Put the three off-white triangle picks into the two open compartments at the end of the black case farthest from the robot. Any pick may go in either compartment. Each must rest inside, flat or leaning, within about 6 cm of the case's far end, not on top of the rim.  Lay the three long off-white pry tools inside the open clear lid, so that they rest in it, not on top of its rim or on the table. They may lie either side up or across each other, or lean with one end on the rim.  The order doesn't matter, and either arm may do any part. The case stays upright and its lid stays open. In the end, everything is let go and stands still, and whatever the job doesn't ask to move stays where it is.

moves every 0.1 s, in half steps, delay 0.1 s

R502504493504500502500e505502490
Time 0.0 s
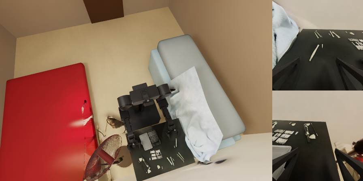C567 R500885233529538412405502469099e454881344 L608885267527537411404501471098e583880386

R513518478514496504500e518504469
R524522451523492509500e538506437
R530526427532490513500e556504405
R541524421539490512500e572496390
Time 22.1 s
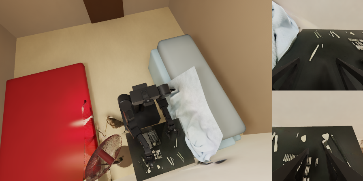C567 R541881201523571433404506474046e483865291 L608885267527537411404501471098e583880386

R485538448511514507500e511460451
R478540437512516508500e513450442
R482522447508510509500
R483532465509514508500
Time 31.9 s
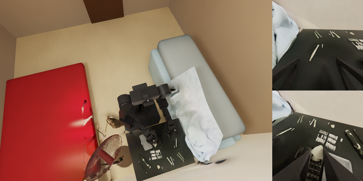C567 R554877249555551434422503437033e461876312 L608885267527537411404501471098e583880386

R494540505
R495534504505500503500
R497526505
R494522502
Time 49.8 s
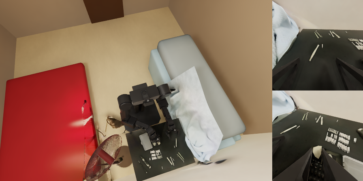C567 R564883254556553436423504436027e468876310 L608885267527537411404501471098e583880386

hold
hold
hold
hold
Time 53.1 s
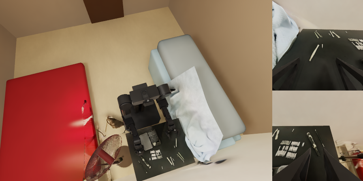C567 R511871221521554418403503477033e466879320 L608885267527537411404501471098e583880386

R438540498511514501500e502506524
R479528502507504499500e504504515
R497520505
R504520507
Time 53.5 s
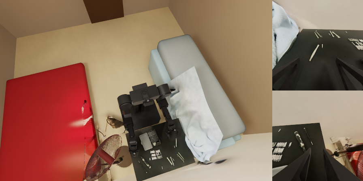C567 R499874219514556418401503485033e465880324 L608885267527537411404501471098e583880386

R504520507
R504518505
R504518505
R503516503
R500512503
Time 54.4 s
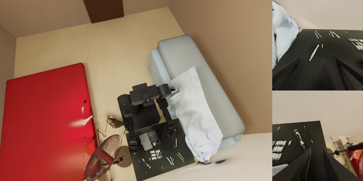C567 R499876220514558420401503485033e466880325 L608885267527537411404501471098e584880386

L507498489514506501460
L513498476527512504460
L527478461527514501460
L528478458527512501460
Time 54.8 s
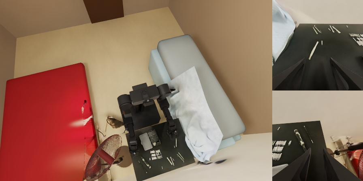C567 R500876220514558420401503485033e466880325 L609886266522550416403501476057e588879382

L525492461530512501475
L523498459531514503489
L521496472518508500500
L520498478518508500500
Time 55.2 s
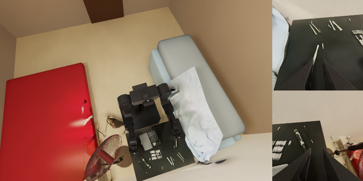C567 R500876220514558420401503485033e466880325 L612884259513566426401503485023e599877369

L508516488529512504500
L514516483531512503500
L514510483528512502500
L506522495520508502500
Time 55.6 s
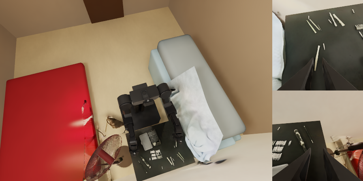C567 R500876220514558420401503485033e466880325 L614885257506579439400502494023e605874361

L507526499509502498500
L504524502
L503522503
L504526505e514494507
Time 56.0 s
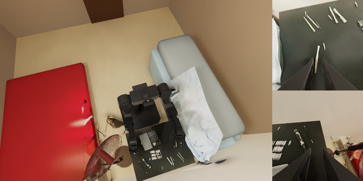C567 R500876220514558420401503485033e466880325 L614888256504582443400502496023e607872359

L502524506e516494507
L503522510506500500500
L502514509
L501512507
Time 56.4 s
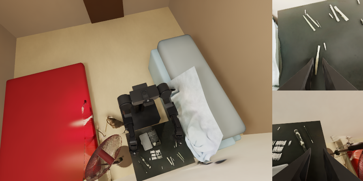C567 R500876220514558420401503485033e466880325 L614890255505582443400503497023e609871359

L502512506
L502512506
L502510506
L501506504
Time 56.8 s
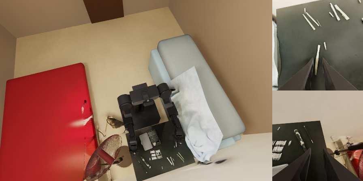C567 R500876220514558420401503485033e466880325 L614891256504582444400503496023e609871359

hold
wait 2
L500508497
L502512493
L500516494
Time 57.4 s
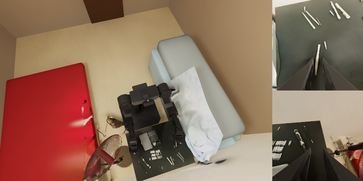C567 R500876220514558420401503485033e466880325 L614892256504583444400503496023e609871360

L500512497
L497508497
L497510497
L499512498
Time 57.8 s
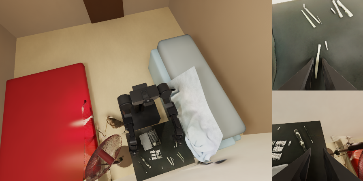C567 R500876220514558420401503485033e466880325 L615894255504583444400502496023e609871360

L497512500
L498510501502500499495
L497510503503500500495
L497510503503500500495
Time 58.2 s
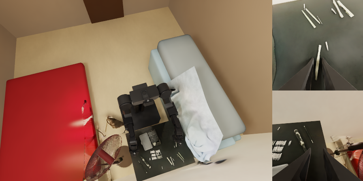C567 R500876220514558420401503485033e466880325 L615894255504582443400503496021e609871360

L496510501503502500495
L494510502503502500495
L497510503503500500495
L497510503503500500495
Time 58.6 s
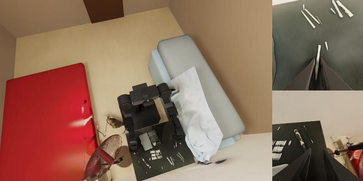C567 R500876220514558420401503485033e466880325 L615894255504582443400503497014e609871360

L497510503503500500495
L500510503503498500495
L501510502501498502495
L503510503503498500495
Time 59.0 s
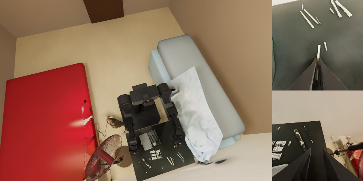C567 R500876220514558420401503485033e466880325 L614894255504582443400503498007e609871359

L503510503503498500495
L503510503503498500495
L503510503503498500495
L504508505503498500507
L504510505
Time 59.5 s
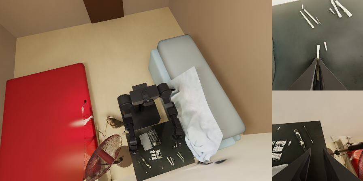C567 R500876220514558420401503485033e466880325 L614894255504582443400503498006e609871359

L504500505
L504490505
L503470503
L497450500
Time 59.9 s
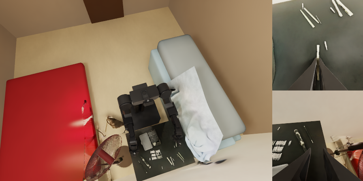C567 R500876220514558420401503485033e466880325 L614894256504584445400503497006e610871359

L499426493e521486488
L500410487492502499500e527482482
L506418482488504495500
L499442480486504496500
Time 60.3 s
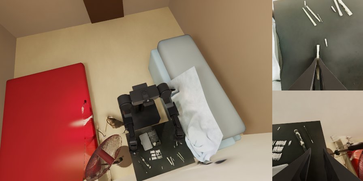C567 R500876220514558420401503485033e466880325 L615889258504586449400502495006e612870359

L494468490493502498500
L495472491493502498500
L494472490493502498500
L492474491493504498500
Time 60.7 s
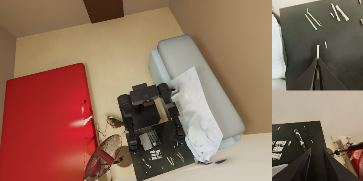C567 R500876220514558420401503485033e466880325 L615886257504585447400502496006e612869358

L495478491494502500500
L499484493
L499488496
L499494498
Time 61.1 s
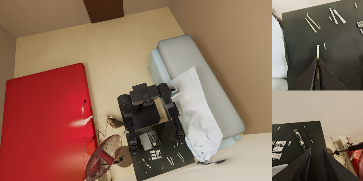C567 R500876220514558420401503485033e466880325 L615884256504584445400503496006e612869357

hold
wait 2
L473500499
L445500500497502500500
L418502499497506500500
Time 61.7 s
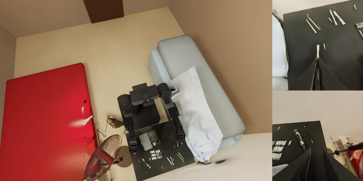C567 R500876220514558420401503485033e466880325 L613882255505583445400503495006e611870357

L406508503498506501500
L410512508
L436510507e484508503
L436508504500504503500e487506500
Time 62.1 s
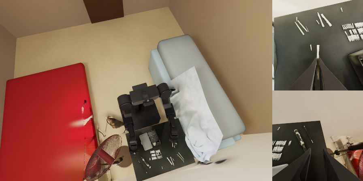C567 R500876220514558420401503485033e466880325 L598882255504582443400503497006e604873355

L436508507
L424506506499504498500
L430510507
L433510507500504503500
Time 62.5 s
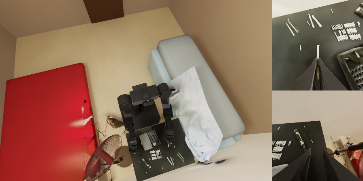C567 R500876220514558420401503485033e466880325 L587882254503581442400503499006e600874354

L437508506
L411508507500504503500
L429508505e469508497
L438508508e473506499
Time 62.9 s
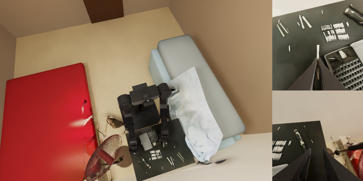C567 R500876220514558420401503485033e466880325 L574881254502580440400503500006e592877352

L438508508499502498500
L419506506
L428508508
L436508507500504503500
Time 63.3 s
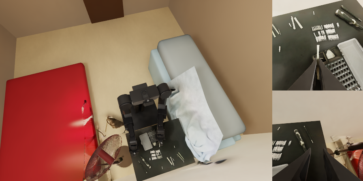C567 R500876220514558420401503485033e466880325 L563881254502579439400503501006e586878350

L437510506
L416516508501504502500e461504491
L428514508e477500491
L441516505
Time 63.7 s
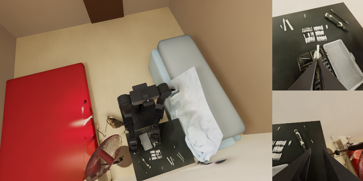C567 R500876220514558420401503485033e466880325 L550880255500578437400502503006e579878349

L439514502
L412514504501504502500
L431514506e476498487
L442532509e487498490
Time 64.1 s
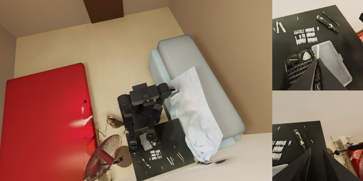C567 R500876220514558420401503485033e466880325 L538879254499576435400502503006e572878346

L441538505502504496500
L448530500502504496500
L464540504
L487556506e514500504
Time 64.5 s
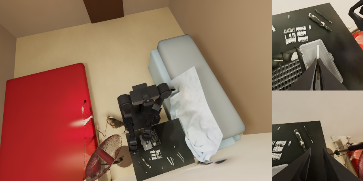C567 R500876220514558420401503485033e466880325 L529882254498576435400502505006e569878345

L498554513506500498500e521502506
L505538512505504493500
L505516503503500497514
L504512505503498497513
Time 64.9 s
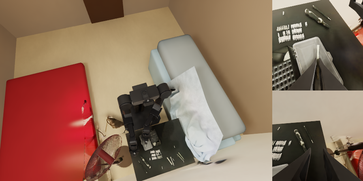C567 R500876220514558420401503485033e466880325 L527887255497576435400501506007e570878345

L503512503503500497509
L503514503
L504512502
L504508502
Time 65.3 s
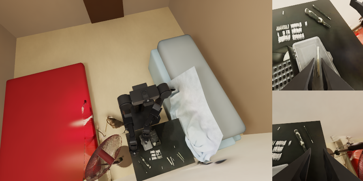C567 R500876220514558420401503485033e466880325 L527888255498576435400502506017e570878345

L503506503
L501504502
L501494502
L500484500
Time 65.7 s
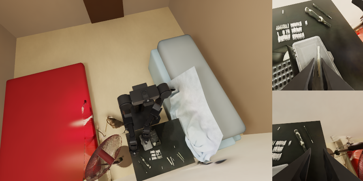C567 R500876220514558420401503485033e466880325 L527889255498577436400502506017e571878344

L503458495497500500511
L507434489496500501511e519484460
L520410468491500502507e533476440
L534402453490502501500
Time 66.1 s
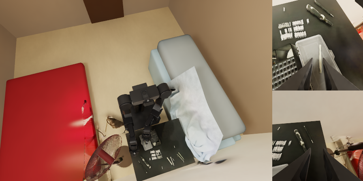C567 R500876220514558420401503485033e466880325 L529885255499580439400503505027e572877342

L525436468493500501500
L512468487494500502500
L498490501
L498494504
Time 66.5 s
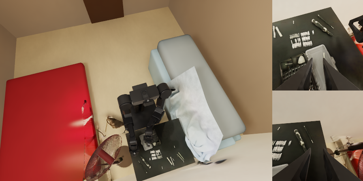C567 R500876220514558420401503485033e466880325 L533875250500578437400504505027e576873334

L497492503
L497492503
L498494504
hold
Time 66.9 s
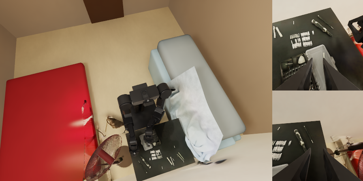C567 R500876220514558420401503485033e466880325 L533875250499577436400503505027e576873334

hold
hold
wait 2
L521506485503494500500
L545510470504490502500
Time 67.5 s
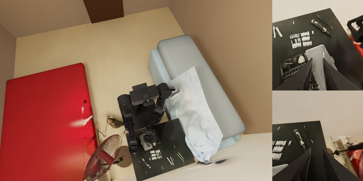C567 R500876220514558420401503485033e466880325 L533874250499577437400502505027e577873334

L565512456504486499500
L574512448505486496500
L570510446506486498500e543472458
L547508463505490496500e537474466
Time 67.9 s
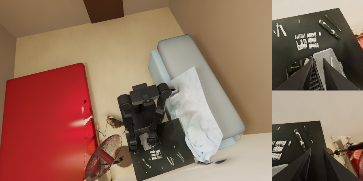C567 R500876220514558420401503485033e466880325 L543877244501580440400499498027e580872332

L552506462504490492500
L549512462505490496500
L562514453507488499500
L552504462503490497500
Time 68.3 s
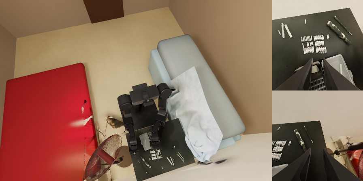C567 R500876220514558420401503485033e466880325 L552879238505582443400500492027e586868327

L554506462505488496500e530472470
L555512459506488498500e530468467
L575508447505486493500
L550506466505490496500
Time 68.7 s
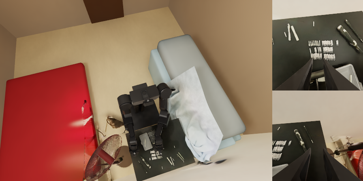C567 R500876220514558420401503485033e466880325 L561880231509583445401500485027e590864323

L547510468506490498500
L556512461507488499500
L574508448506484498500
L552502462503490497500e523466468
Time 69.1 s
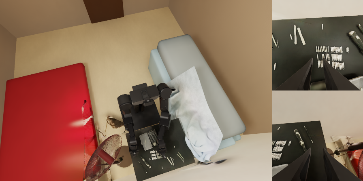C567 R500876220514558420401503485033e466880325 L571883225512585449403501478027e592860319

L548510467506490498500e522466471
L563514463506490495500
L568512456506488498500
L552504469506490498500
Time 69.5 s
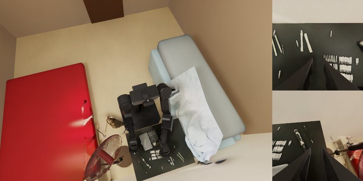C567 R500876220514558420401503485033e466880325 L580884218515586452404501472027e596855314

L542512475507490499500
L535518476506490500500
L533518477507488499500
L522514479504490499500
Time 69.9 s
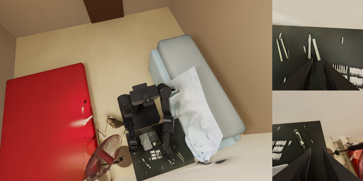C567 R500876220514558420401503485033e466880325 L589887214519588456406503465027e597851310

L506506482
L497508490
L496510493
L495512494e498488488
